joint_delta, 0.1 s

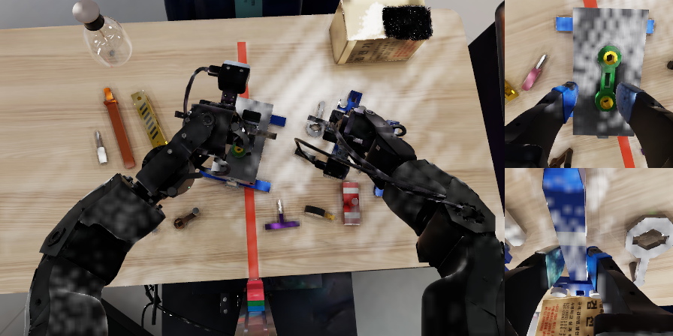R joints 52 23 -82 37 -83 32 28, 389 -215 22, 32 -14 -94, 39 92 0, 18. L joints -49 -13 59 72 -44 30 69, 378 20 134, 37 -12 -92, -28 -96 1, 34. Camera 154 1 750, 22 -2 -98, -5 -100 1

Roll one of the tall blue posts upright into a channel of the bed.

R523591548641549546527482 L471395465602474483565499
